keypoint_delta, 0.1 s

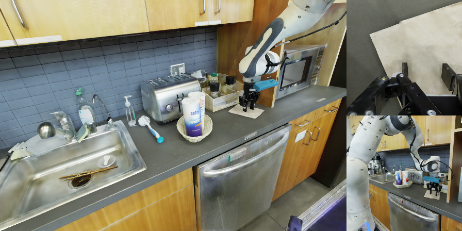R 392 439 888, 0 100 0, -90 0 -44, 50. Camera 450, -5 44 90, 99 10 0

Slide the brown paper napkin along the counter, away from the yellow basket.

R505480495505499502498500498
